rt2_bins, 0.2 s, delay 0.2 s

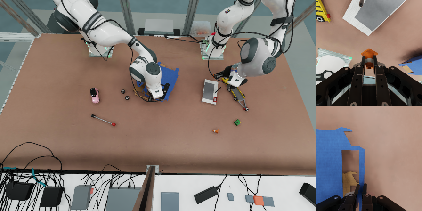R 492 -10 79, 3 -1 -100, 94 -35 3, 9. L 350 440 179, -42 -18 -89, 45 -89 -3, 19. Camera 839 28 932, -32 0 -95, -2 100 1

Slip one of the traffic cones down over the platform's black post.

0 122 139 128 127 129 148 255 144 143 121 128 129 134 255
